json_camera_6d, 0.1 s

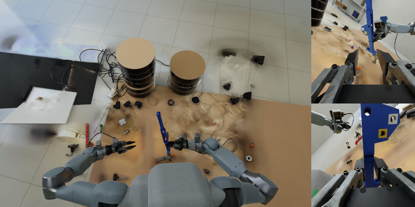R 79 288 1252, -92 6 38, 29 -52 81, 18. L -149 282 1224, 97 -19 15, 23 51 -83, 37. Camera 1517, 0 -40 -92
{"right": {"position": [0.079, 0.288, 1.252], "rotation": [-0.247, -0.854, -0.458, 0.292, -0.516, 0.805], "gripper": 0.018}, "left": {"position": [-0.149, 0.282, 1.224], "rotation": [-0.087, -0.839, -0.537, 0.228, 0.508, -0.831], "gripper": 0.037}}

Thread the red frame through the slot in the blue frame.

{"right": {"position": [0.089, 0.288, 1.260], "rotation": [-0.322, -0.851, -0.415, 0.356, -0.515, 0.780], "gripper": 0.000}, "left": {"position": [-0.181, 0.286, 1.238], "rotation": [-0.058, -0.865, -0.498, 0.309, 0.458, -0.833], "gripper": 0.038}}
